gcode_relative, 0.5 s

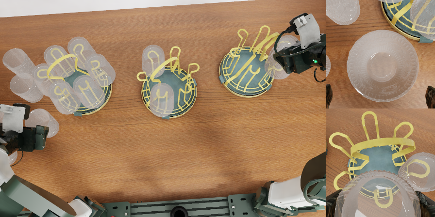R 395 -322 243, 57 25 -78, 41 -91 0, 68. L 261 432 113, 56 -9 -82, -15 -99 0, 93. Camera 15 32 903, 34 0 -94, -6 -100 -2

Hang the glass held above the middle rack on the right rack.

T1 G91 G1 X2.5 Y-3.3 Z-40.4 A0.0 B1.7 C-0.4 S27.4
T2 G91 G1 X12.6 Y-2.4 Z-19.4 A0.0 B0.0 C0.0 S93.4
